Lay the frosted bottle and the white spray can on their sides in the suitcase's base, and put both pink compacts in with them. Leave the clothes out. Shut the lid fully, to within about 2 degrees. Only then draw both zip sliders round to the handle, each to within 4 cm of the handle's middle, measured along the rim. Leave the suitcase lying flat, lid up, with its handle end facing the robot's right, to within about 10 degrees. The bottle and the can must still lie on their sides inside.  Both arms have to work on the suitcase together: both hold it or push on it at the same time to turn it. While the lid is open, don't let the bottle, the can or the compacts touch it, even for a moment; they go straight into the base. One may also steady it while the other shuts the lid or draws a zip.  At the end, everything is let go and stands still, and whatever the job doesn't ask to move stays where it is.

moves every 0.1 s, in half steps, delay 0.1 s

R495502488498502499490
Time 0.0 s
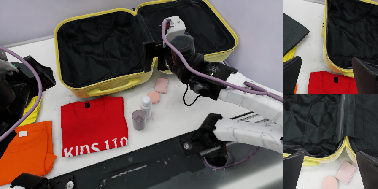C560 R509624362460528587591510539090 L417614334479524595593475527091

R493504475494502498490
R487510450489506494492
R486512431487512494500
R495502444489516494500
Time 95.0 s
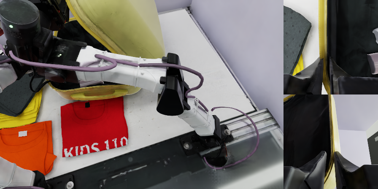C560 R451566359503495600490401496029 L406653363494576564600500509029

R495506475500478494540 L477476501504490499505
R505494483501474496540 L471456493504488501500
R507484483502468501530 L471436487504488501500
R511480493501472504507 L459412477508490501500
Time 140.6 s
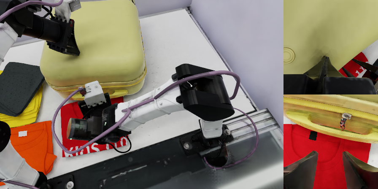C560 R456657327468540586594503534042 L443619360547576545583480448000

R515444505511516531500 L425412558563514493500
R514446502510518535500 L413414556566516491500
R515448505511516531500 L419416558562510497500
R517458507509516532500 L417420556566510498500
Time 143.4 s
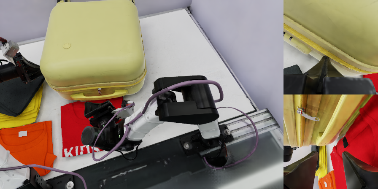C560 R449661330466521592530595490042 L403650366582521554558479421000

R516498536504512514500 L485432541542500520500
R516502536503512511500 L485432541541502522500
R518506531503510505500 L483432539541502522500
R516506528503508503500 L487434536540502519500
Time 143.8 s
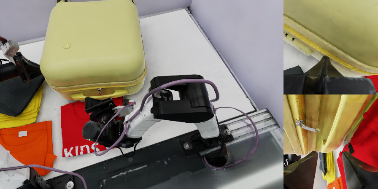C560 R448660334467519593521597488042 L402650367581521555558481421000

R515506526503508503500 L487440534536502518500
R516508528503508503500 L487458529531502514500
R519510527503508499500 L484486524520498510500
R517508524503508499500 L482510517508496507500
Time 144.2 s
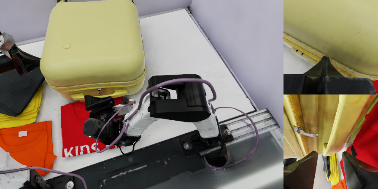C560 R447660337467518593515598486042 L403639371581517556557497418000

R519508521503508497500 L486520510503496505500
R520508517504508495500 L491524503
R520508515504508495500 L494526500494498500500
R520506515504508495500 L496526499492498499500
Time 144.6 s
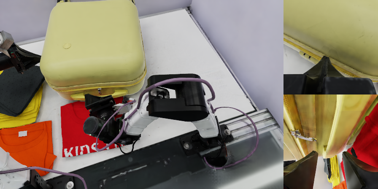C560 R447660337467519592515598486042 L402638372581516556557502418000

R520506515504508495500 L496526499492498499500
R520506515504508495500 L496524499492498499500
R519506514504508495500 L497516497494498500500
R518504510504506495500 L497508497
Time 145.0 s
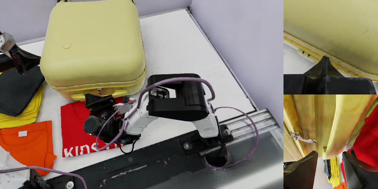C560 R448661338467519593515598486042 L402641372581517556557500418000

R515502507506506495500
R511500504505504497500
R505496504
R499496502 L497496501
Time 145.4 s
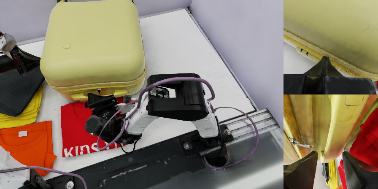C560 R450661339470518594516598487042 L402642372581518556557499418000

L497496501
L497496501
L497496501
L499496502
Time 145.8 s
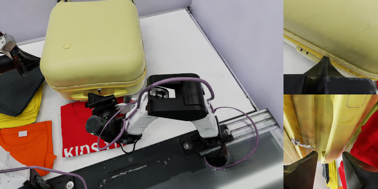C560 R450661339470517594517598488042 L402642372581518556557498418000

L499496502
L499496502
L499496502
R497500501 L499496502
R499500504 L499496502
R498500506 L499496502
R498498508 L499496502
R496500505
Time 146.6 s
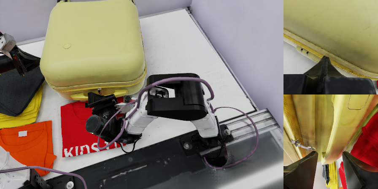C560 R450661340471517594516598488042 L401642372581518556558499418000

R496500505
R496502501
R496500501
R494502498
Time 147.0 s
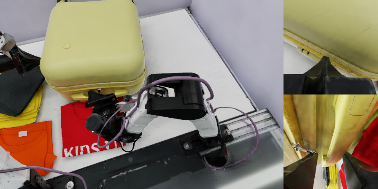C560 R450661341472516594516598488042 L401642372581518556558499418000

R495502496
R495502496
R495502496
R495502496
R495502496
R496502499
R496500499
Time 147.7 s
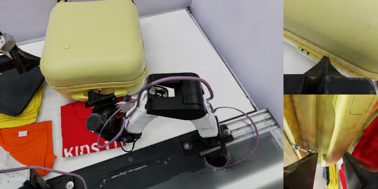C560 R450661341471517594516598488042 L401642372581518556558499418000

hold
hold
hold
hold
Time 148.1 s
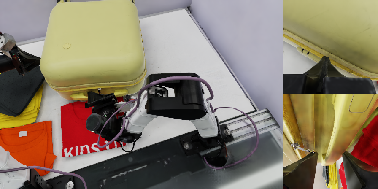C560 R449661341470517594516598487042 L401642372581518556558499418000

R500498500500500500460
R500498500500500500460
R500498500500502500471
R501492503501502498475
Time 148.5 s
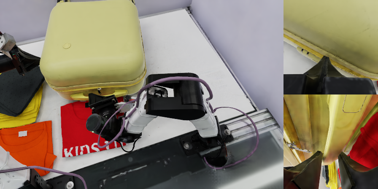C560 R449662341469518594516598487026 L401642372581518556558499418000

R501492503501502498475
R501492503501502498475
R501492503
R502494501
R508494502 L508500501
R513494506501500498490 L514500502501498498500
R527494508497498497490 L530500505501496498500
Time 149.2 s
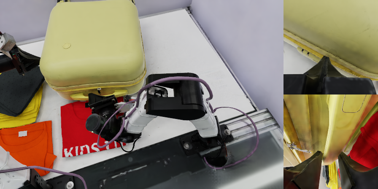C560 R449662341470518594516598486026 L401642372580518557558500418000

R540494513495496496490 L549504503499494497500
R559496519491494495490 L567494507498492499500
R572496525492496493490 L579478515503490503500
R581496530492498493490 L586470519505488504500
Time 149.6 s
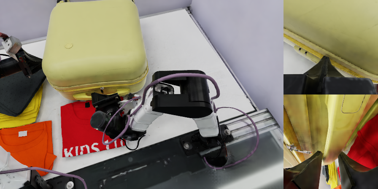C560 R453662341466522591517597483027 L405645373579518559561497421000

R582496532492498493490 L595474518504488501500
R582496532490498493490 L600478515504490501500
R581494530490498493490 L601478511503492499500
R578494525490498493490 L603480505503492499500
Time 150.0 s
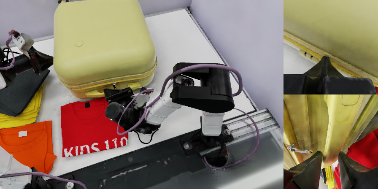C560 R467662347467530589521595476027 L415644376573520566567499426000

R575494522489498494490 L602480501503492497500
R570494516489496496490 L602480497505490497500
R569494514486494498490 L603480493505490497500
R568494509487492500490 L602478488505490497500
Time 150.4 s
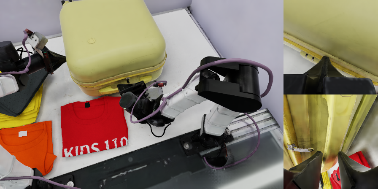C560 R478662351470537588524592469026 L423644377569520570572498430000

R565494506487492502490 L603478486505490497500
R563494501488490505490 L602478484505488497500
R558494497487488507490 L598478481507486498500
R556494495487484508490 L598480476507486498500
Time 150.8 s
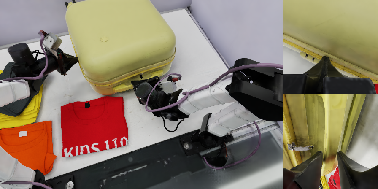C560 R494662355473545585526588461024 L436645375563521575577498436000

R552494494489482509490 L594478475507486498500
R549494492491480510490 L593478473508490496500
R545494491493478510490 L589478471508490496500
R541494490495476509490 L587478471508492494500
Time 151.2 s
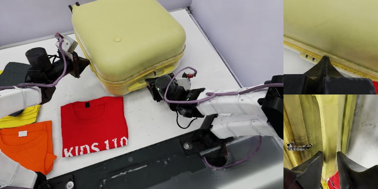C560 R506662357473550582525586456022 L447645372559522577580499439000

R538494491498474508490 L585478470508494494500
R512494487499476508490 L564476478508496494500
R507494490501476509490 L559476479508498494500
R504494493503478509490 L554476481508498494500
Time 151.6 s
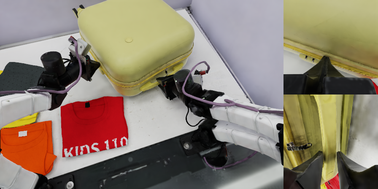C560 R517662358472553580528584454022 L456645369557523579581499441000

R508492494503478509490 L557476478508498494500
R499492491503478509490 L548476480510500495500
R492492491503480509490 L543476482510500495500
R490492493505480510490 L539476483508502494500
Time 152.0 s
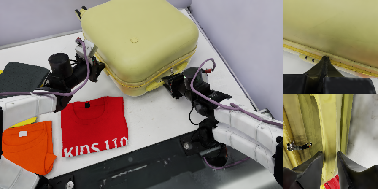C560 R523662359470553579530584455022 L462645368556523580582500443000

R491492495505482510490 L539476483508502494500
R491492495505480510490 L541476484508502494500
R489492494505482510490 L539476483508502494500
R489492496505482510490 L539476483508502494500
